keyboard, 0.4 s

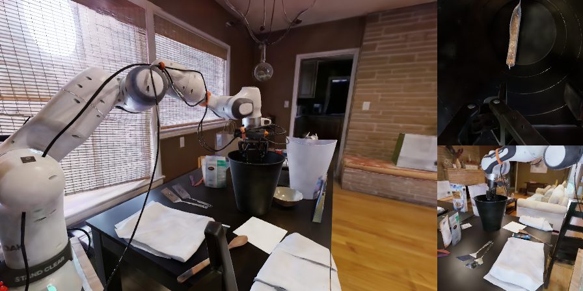R 172 274 910, 10 99 10, -93 6 37, 65. Camera 522, 0 22 98, 100 -1 0

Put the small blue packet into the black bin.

> a25 r39 s35 k1 x1
